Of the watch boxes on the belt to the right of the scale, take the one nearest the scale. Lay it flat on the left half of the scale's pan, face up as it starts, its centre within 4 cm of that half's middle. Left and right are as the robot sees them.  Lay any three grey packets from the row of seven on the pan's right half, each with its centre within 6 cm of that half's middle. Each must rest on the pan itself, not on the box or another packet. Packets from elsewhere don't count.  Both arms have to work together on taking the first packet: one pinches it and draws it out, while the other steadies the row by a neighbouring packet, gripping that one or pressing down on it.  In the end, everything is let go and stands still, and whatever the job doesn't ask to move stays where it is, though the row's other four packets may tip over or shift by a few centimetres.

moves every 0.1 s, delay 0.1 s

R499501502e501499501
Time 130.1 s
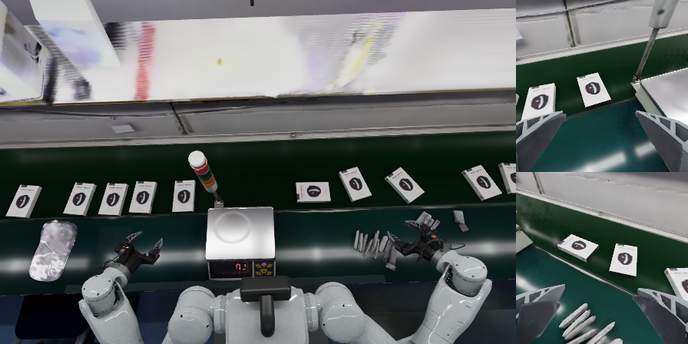C565 R631757308459558571586500550080e613737203 L399756300524558577595500470079e420751188

R497503508500497499500e505496506
R492506515499493498500e511492512
R489509523499491498500e515488519
R485513528499489497500e518484524
R482517532498487496500e520480530
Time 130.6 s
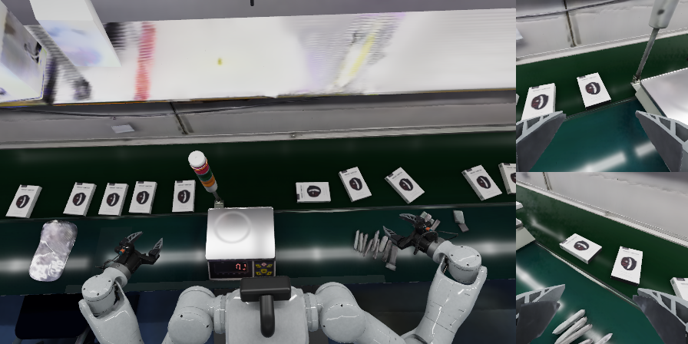C565 R628759316454559566581497558080e617733209 L399756300524558577595500470079e420751188

R478521535498485495500e520478537
R475526536498484495500e519476543
R472530535497484495500e516474548
R472534533496484494500e512473552
R471536531496483493500e507473556
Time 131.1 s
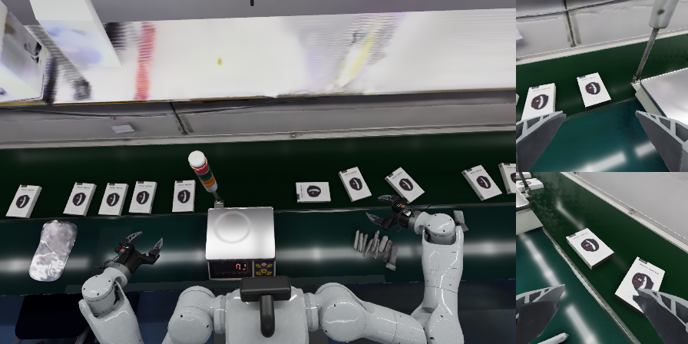C565 R616771335444565551562492578080e626722229 L399756300524558577595500470079e420751188

R472537528496484492500e502474558
R474537526497484492500e496476559
R475538522497484492500e490479559
R479536520498486491500e485480557
R483528521500486490500e480481553
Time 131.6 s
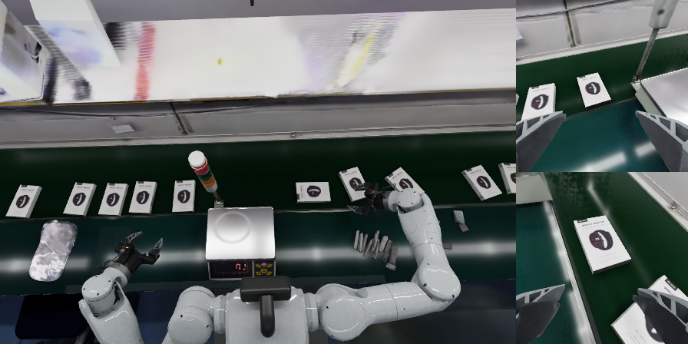C565 R603788350441574532536488593080e626710258 L399756300524558577595500470079e420751188

R484525519501486490500e477485550
R485523518501487491500e475488545
R486519515501487492500e474491540
R487515515502488492500e474493534
R489511513502490493500e477495528
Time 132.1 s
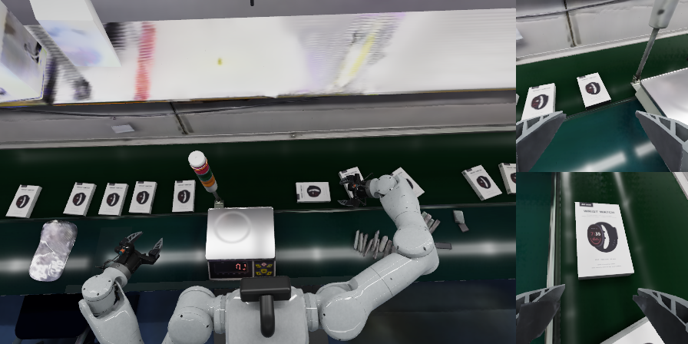C565 R594799360446581521510481598080e615703281 L399756300524558577595500470079e420751188

R491508511501492495500e480497522
R493506508501494496500e485498516
R496504505501496497500e491499509
R499502501e497500503
hold
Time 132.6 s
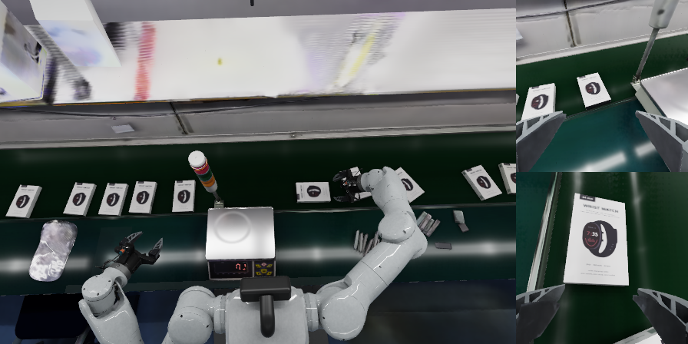C565 R590801365449584517498479598080e607701290 L399756300524558577595500470079e420751188

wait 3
L502501501e500501501
L507505505500502499500e500504503
L515511511500504497500e499508507
L523515516501506496500e499512511
L531518521501508495500e500515514
L540519525501510494500e499518518
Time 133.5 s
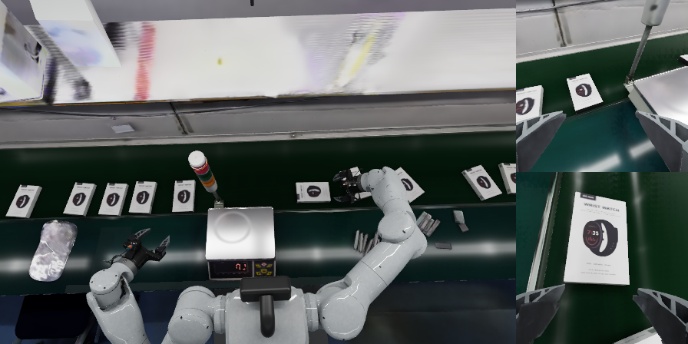C565 R591802365450585517498479598080e607701290 L406762304532557576593496464079e420755191

L549518528502512494500e499519521
L556516529503514495500e500520523
L563515528503516495500e500520526
L570511527503517495500e500520529
L574507524504518496500e500519531
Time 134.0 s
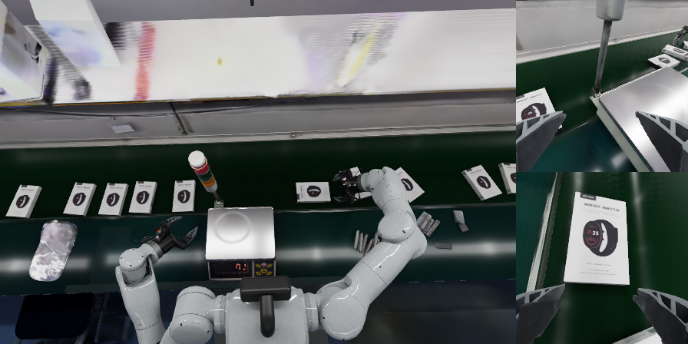C565 R591802365450585517498479598080e607701290 L433771317554551567582488444079e420764202

L577503520505519497500e500517531
L577501515505519498500e500515532
L576498509505519499500e500513532
L573496503505519500500e500511532
L568495499505518501500e500508530
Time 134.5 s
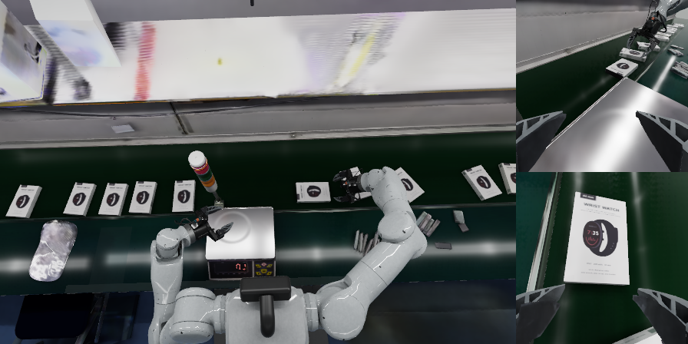C565 R591802365450585517498479598080e607701290 L471773324574545550559491420079e421772218

L562495495505517502500e500506528
L554495492505515502500e500505524
L546496490505513502500e500503520
L536497491504510502500e500502516
L526498492503508501500e500501512
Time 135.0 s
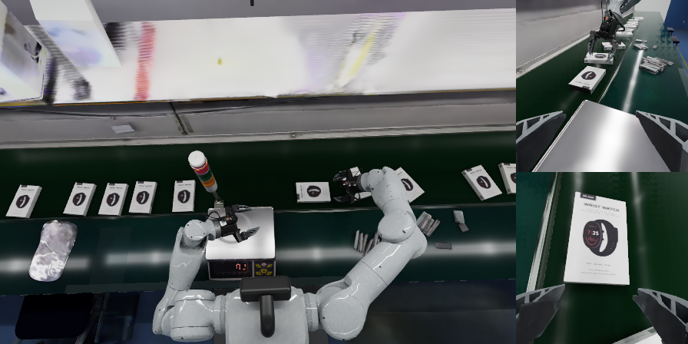C565 R591802365450585517498479598080e607701290 L499772320584544532536499407079e421775230

L515498495502505501500e500500507
L505499499e500500503
hold
hold
hold
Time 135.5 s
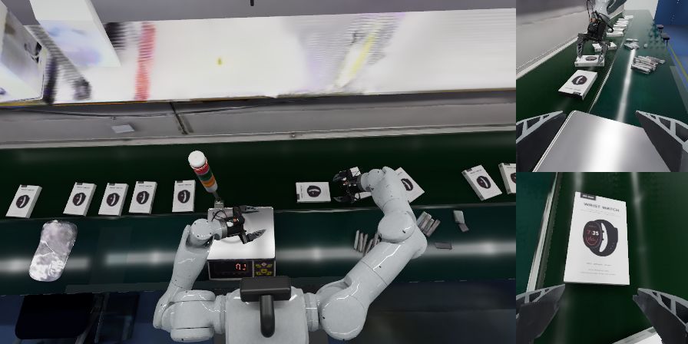C565 R591802365450585517498479598080e607701290 L504771318585544528531502405079e422775234

hold
L502501501e502501501
L508503506499501498500e504503508
L517504513498503496500e507504519
L526506519497504496500e510505530
L536508523496506496500e513504540
L544511524495508497500e516501548
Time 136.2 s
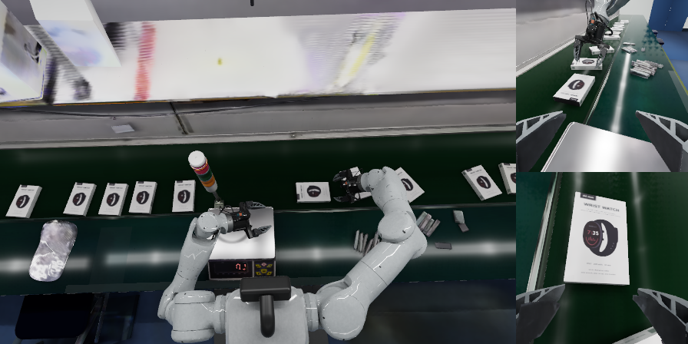C565 R591802365450585517498479598080e607701290 L513774324588541523526497404079e425776243

L550514524496510500500e518496554
L555517522496511503500e520490558
L555520520497511506500e521483560
L550525520499511511500e521476560
L542530521501510515500e522469558
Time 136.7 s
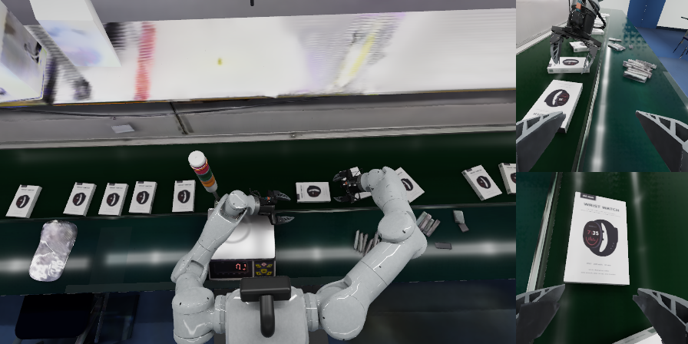C565 R591802365450585517498479598080e607701290 L539782334588547504509490401079e436772270

L531531525503508518500e522464554
L517532530504505520500e521460549
L503528537506503521500e519458542
L491523541508501521500e518459534
L485516543509499518500e515462527
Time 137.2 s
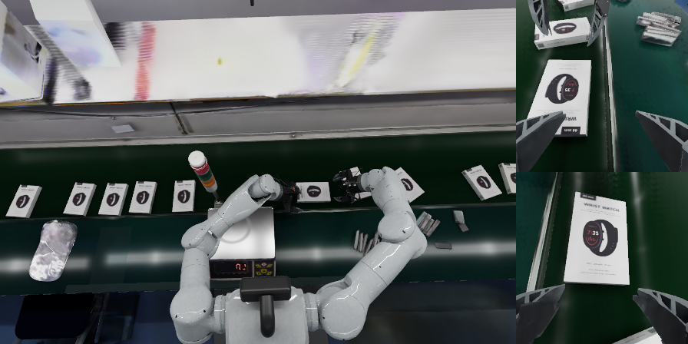C565 R591802365450585517498479598080e607701290 L549798349568573500501499400079e447754294

L482509539508498515500e512467520
L482504532507498512500e509475514
L489501520504499507500e506485508
L496500508502500503500e503494503
hold
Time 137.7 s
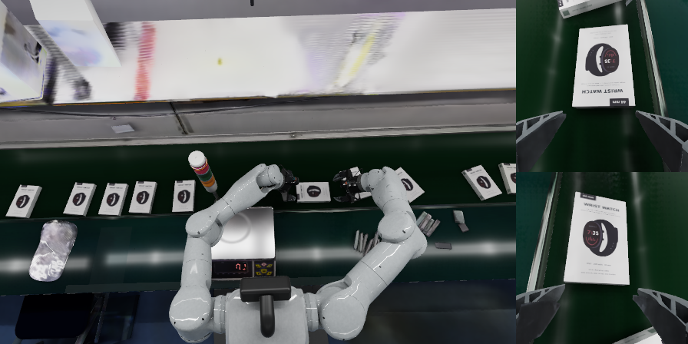C565 R591802365450585517498479598080e607702290 L543801364552585510502511401079e452741302

hold
hold
hold
R500505500500500500460 L501505500500500500460
R500510501500501500460 L502510499500500500460
R500513500500501500460 L501515499499500500460
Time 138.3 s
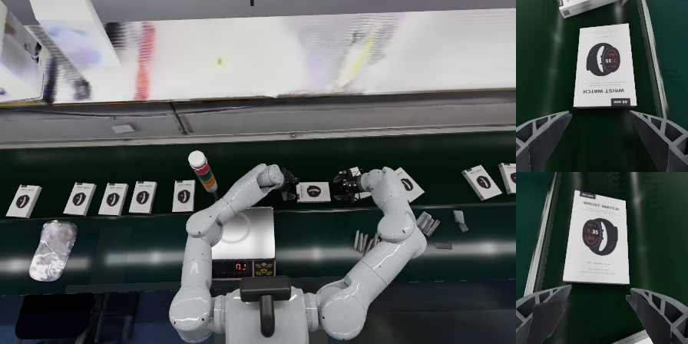C565 R591803365450585517498479598056e607702291 L543802364552585511502511401055e452741302

R499513500500500501462 L500517499499500500461
R499514500499500500475 L500516499500499500474
R499515500499500500492e491507509 L500516498500499500491
R498514500e490506509 L501516498
R501515498 L501516499
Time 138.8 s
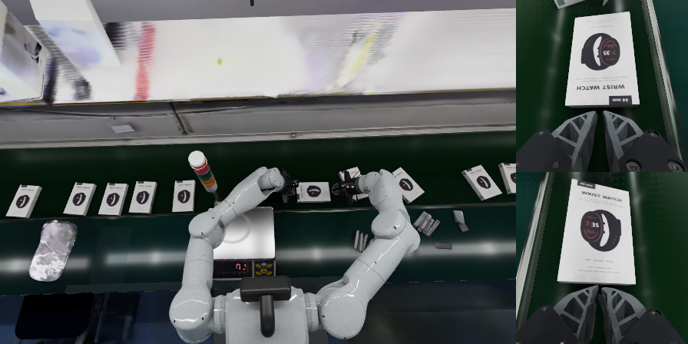C565 R590809366449584518499478598007e604706293 L544809364552585511502511401006e454744301

R500514499 L501516500
R498514499 L501516500
R495508499 L503510500
R493503499 L505505499
R492500500e494494505 L506502500
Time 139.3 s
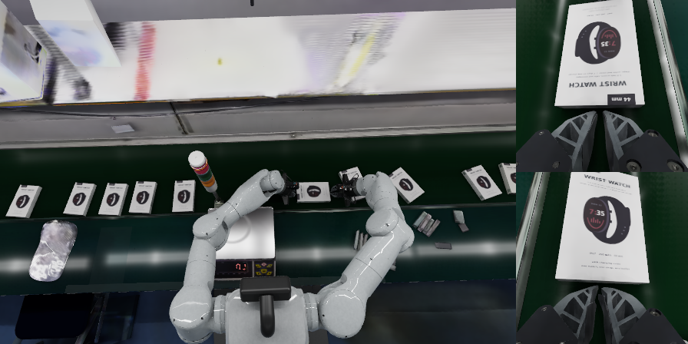C565 R590815365449584518498479598007e602709295 L545814364552585510502511401006e457745300

R493500500e493493505 L505502500
R495499498 L504500501
R495498498 L504499501
R494497499 L505497500
R492496499 L507496499
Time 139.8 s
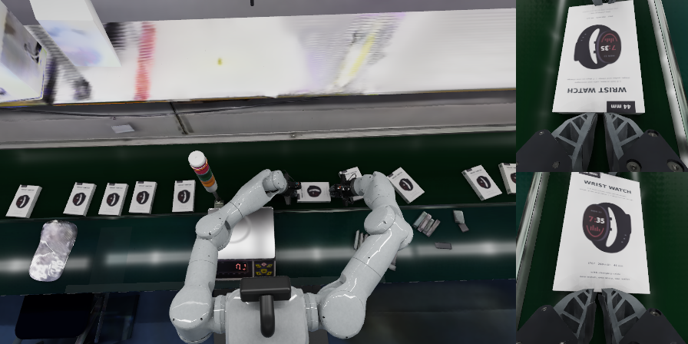C565 R588815365450585517498479598007e601707297 L547815364551585511502511401006e459745300

R492492499 L506492499
R492488499 L506487498
R492486499e497485500 L506484497
R491486498e496484500 L505483496
R489486498 L503484496
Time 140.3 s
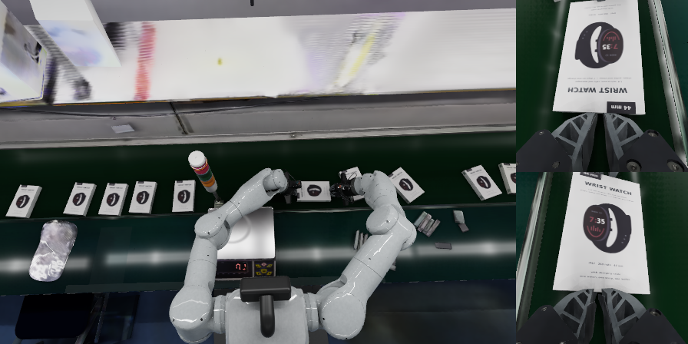C565 R587811364451585518499479598007e601703296 L546812364550586511503511401006e458744301

R488486498 L503484496
R488487497 L502484495
R488487497 L502484494
R488487497 L502484494
R488488496 L503485494
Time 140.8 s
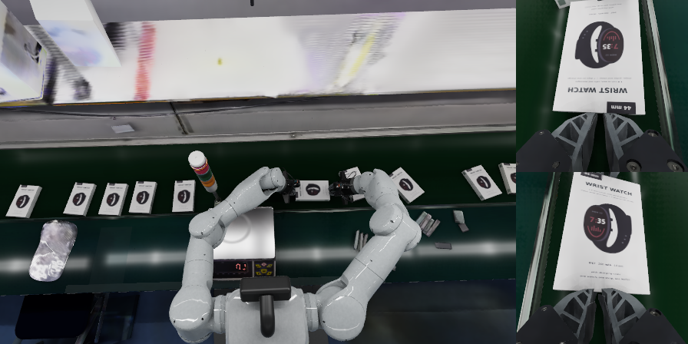C565 R584805363451585517499479598007e601697295 L544806363550586511503511401006e454743302

R491492497 L505489495
R493496499 L507493496
R493498499 L507495496
R493499499 L507495496
R493499499 L507495496
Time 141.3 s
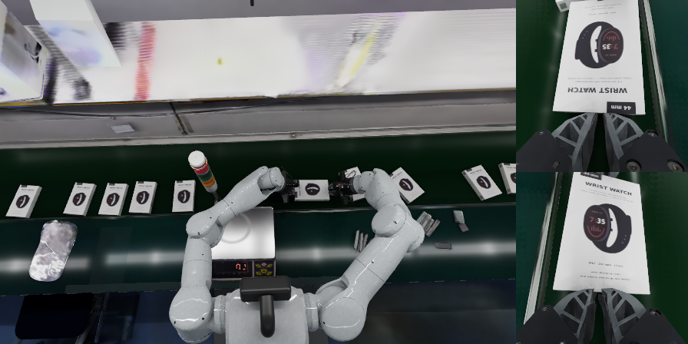C565 R584803363451585518499479598007e601694293 L543804362550586511503511401006e452742302

R493499499 L507496497
R493498499 L507496497
R493498499 L507496497
R493499499 L507496497
R493499499 L507496497
R493499499 L507496497
R493498499 L507496497
R493498499 L507496497
R489495497 L503492495
R485490495 L500488492
R484488494 L498485492500502497500
R484488494 L499484492500502497500
R484488494 L499485492
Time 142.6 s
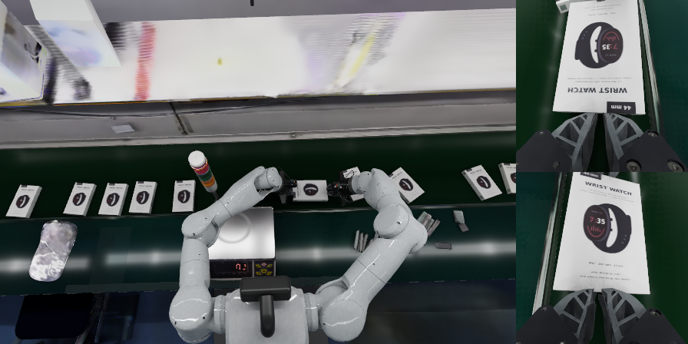C565 R581800361451585518499479598007e601691292 L540801361551585511503511401006e448742301

R484487493 L499485491
R483487493 L498485491500502497500
R484488494500499503500 L499485492500502497500
R484488494500499503500 L499485492
R484488493 L499485491
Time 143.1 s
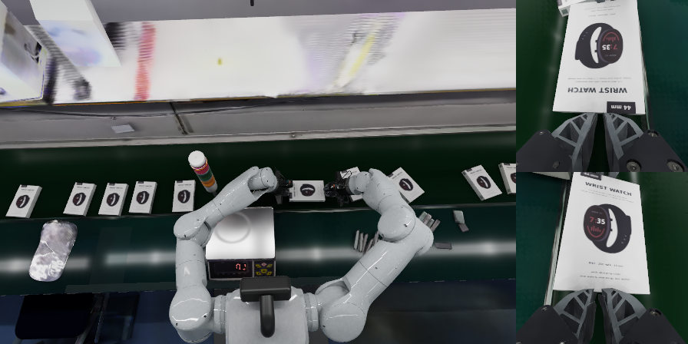C565 R576795359450585518499479598007e602686289 L535796359552585511503511401006e441741300

R483487493 L498485491
R483488494 L498485491
R483488494 L498486491500502497500
R483488493 L498486491500502497500
R483488492 L498486491
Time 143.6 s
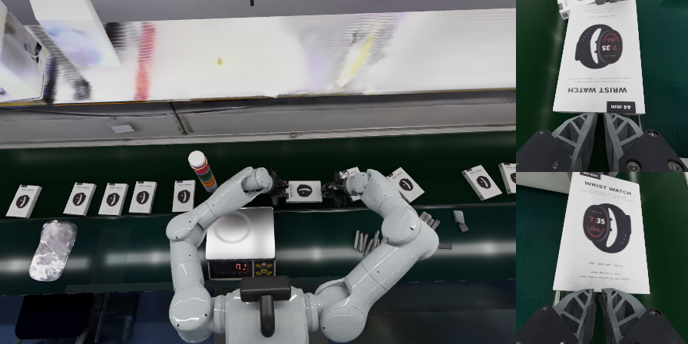C565 R571790356450585518499479598007e602681287 L531791356553584511503511401006e435740299

R483488493500499503500 L498487491
R482489492500499503500 L498487490
R482490491 L497488489e487493497
R482490490 L497488488500502497500e486492497
R482489491 L497489490501502498500
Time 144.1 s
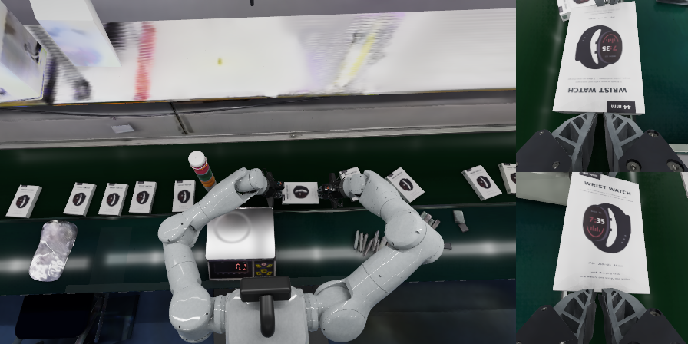C565 R567786353450584518499479598007e602677284 L526787353553584510503510401006e429738298

R482491490 L497491489
R481492490500499503500 L496491488
R481492489500499503500 L496491487500502497500
R482492489 L497492487500502497500
R482494488 L497494486
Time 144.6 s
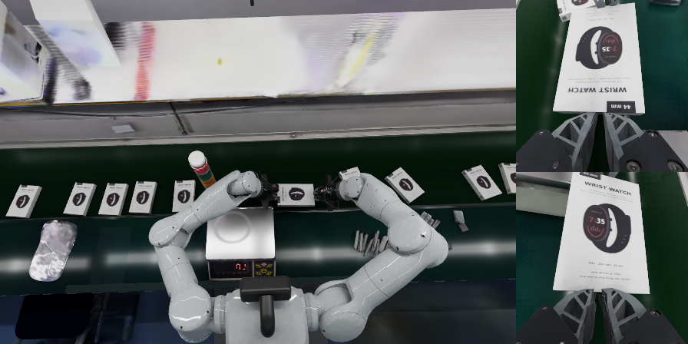C565 R561783349449584518499479598007e602674281 L520784349554583511503511401006e422737295

R482495488 L497495486
R482495487 L497495485
R482495487500499503500 L498495486500502498500e488495494
R482496487500499503500 L498496485500502497500e488494493
R481496486500498503500 L497496485500502498500
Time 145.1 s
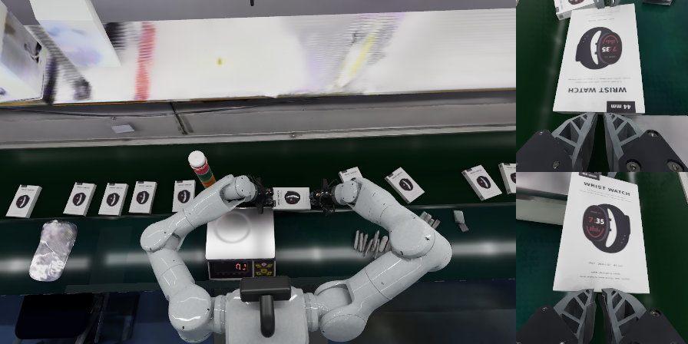C565 R556782345448584518500478598007e602672279 L515783344555583511503511401006e416736291

R482496486499498502500 L497496485500502498500
R483497486 L498497485500502498500
R482497487 L498497486500502498500
R482497486500499503500 L497497485500502497500
R481497486500499503500 L497497485500502497500
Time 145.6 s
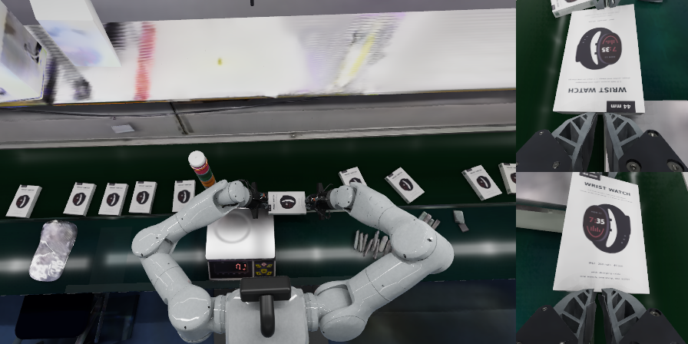C565 R551782340448583518499479598007e602670277 L510782339555583511503511401006e410735286

R482497486 L498497485500502498500e490494492
R483496486 L498497485500502498500e490493492
R482496486500499503500 L497496485500503498500
R482497485500499503500 L497496485500503498500
R483497485 L498497485500502498500
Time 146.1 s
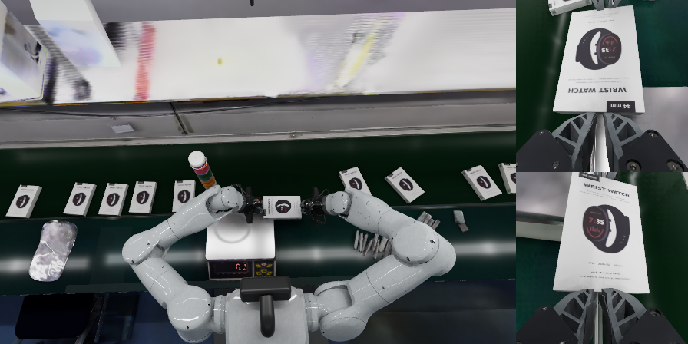C565 R546782335447583519500478598007e601669276 L505782334556582511503511401006e404733281

R483497485 L499497485500502497500
R482497486 L498497485500502497500
R482496485499499503500 L497497485500502497500
R482496486499498503500 L498497486500502498500
R482496486 L498497485500502498500e492492491
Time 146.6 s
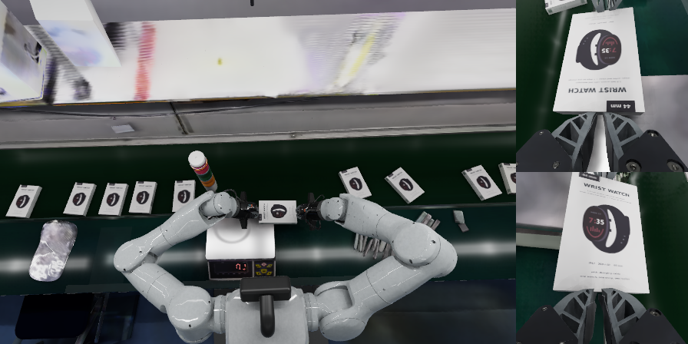C565 R541783330447583518500479598007e601667275 L500782329557581511503511401006e399732275

R482496486 L497497485500502498500e491492489
R481496485 L497497485500503498500
R482496486 L498497486500502498500
R482496485 L498497485500502498500
R481495486500499503500 L497497485500502497500
